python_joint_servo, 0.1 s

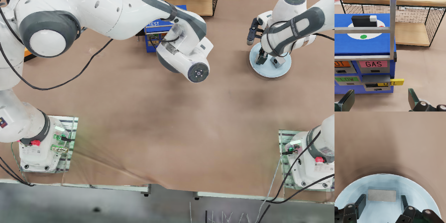R joints 20 13 1 -147 -3 160 -49, 405 -360 18, 0 -1 -100, 96 -28 0, 59. L joints -46 35 -23 -108 79 122 -130, 396 -15 95, 73 12 -67, 16 -99 0, 82. Camera -250 19 1061, 34 2 -94, 6 -100 0
right.servo_j([0.355, 0.229, 0.019, -2.574, -0.052, 2.793, -0.856])
right.gripper.move(0.059)
left.servo_j([-0.795, 0.608, -0.403, -1.886, 1.381, 2.122, -2.272])
left.gripper.move(0.082)

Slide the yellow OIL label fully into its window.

right.servo_j([0.356, 0.218, 0.021, -2.578, -0.049, 2.784, -0.853])
right.gripper.move(0.060)
left.gripper.move(0.083)
